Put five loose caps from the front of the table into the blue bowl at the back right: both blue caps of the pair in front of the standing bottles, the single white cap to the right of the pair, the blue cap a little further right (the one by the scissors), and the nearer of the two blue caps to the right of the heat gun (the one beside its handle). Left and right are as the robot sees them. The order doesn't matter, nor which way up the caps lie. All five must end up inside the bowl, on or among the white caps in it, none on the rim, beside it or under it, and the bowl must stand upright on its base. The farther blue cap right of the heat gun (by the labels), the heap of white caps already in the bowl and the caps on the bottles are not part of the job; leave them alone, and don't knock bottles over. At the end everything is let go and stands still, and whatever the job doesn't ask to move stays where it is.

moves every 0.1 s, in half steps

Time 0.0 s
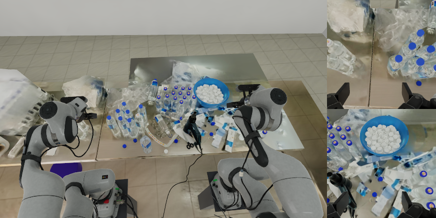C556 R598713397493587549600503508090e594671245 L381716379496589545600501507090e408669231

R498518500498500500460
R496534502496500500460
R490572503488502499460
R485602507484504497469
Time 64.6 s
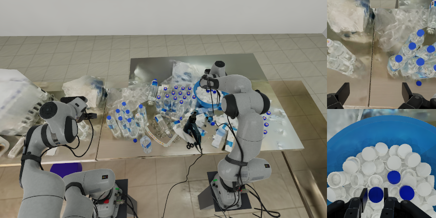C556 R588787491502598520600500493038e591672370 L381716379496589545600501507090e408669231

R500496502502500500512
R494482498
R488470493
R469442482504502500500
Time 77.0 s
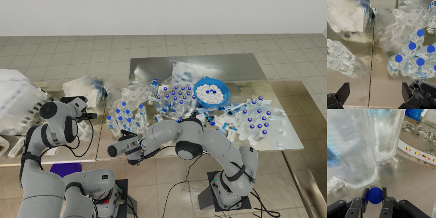C556 R436810385520581555594500466027e524691336 L381716379496589545600501507090e408669231

R502498500500500500474
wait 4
R494488494
R491476487
R482452475498500500490
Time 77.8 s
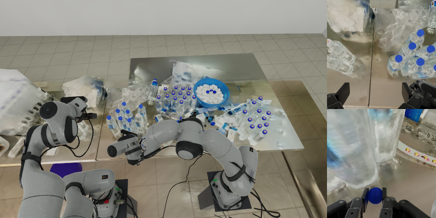C556 R436808385520581556594500466027e524690335 L381716379496589545600501507090e408669231

R477430462
R472400452494500500490
R470378444490498499490
R478352448488498501490
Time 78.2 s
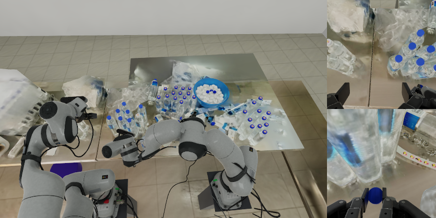C556 R432794379519581556594501467027e527684332 L381716379496589545600501507090e408669231

R487334455488498501490
R514328475488496501490
R539328491486496501490
R573344516484496501490
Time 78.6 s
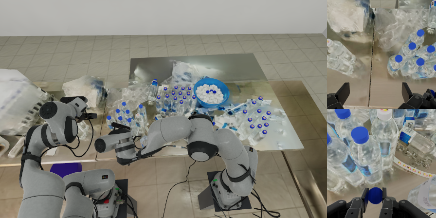C556 R433766375517583553595500469027e535671328 L381716379496589545600501507090e408669231

R597360538484496501490
R622384559484494503490
R635402570482494503490
R640426579481492507490
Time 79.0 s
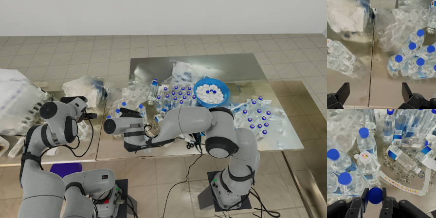C556 R450746386517586548595498470027e551657327 L381716379496589545600501507090e408669231

R642440585483492507490
R644458589483492509490
R643468591483492509490
R641478595485492511490
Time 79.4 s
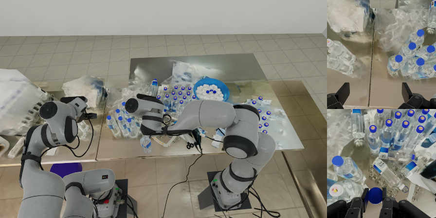C556 R474739401516589543596496473027e568648323 L381716379496589545600501507090e408669231

R637482599485492511490
R635490599485492511490
R631494600487492511490
R626500604487492513490
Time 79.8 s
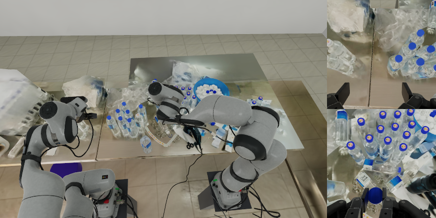C556 R498738417514592537597495476027e578645319 L381716379496589545600501507090e408669231

R624506606487492513490
R624510608489492513490
R624514612489492511490
R622520612491492511490
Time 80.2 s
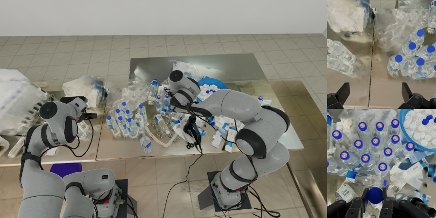C556 R521741432512595530598495479027e583644320 L381716379496589545600501507090e408669231

R620524613491492511490
R615532617491492511490
R613540625493492512490
R612550631493492510490
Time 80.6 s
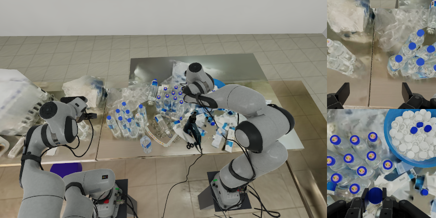C556 R544746445508596525598496482027e585645325 L381716379496589545600501507090e408669231

R612556639493494510490
R609564643495494508490
R609570649495494508490
R605580644498496506490
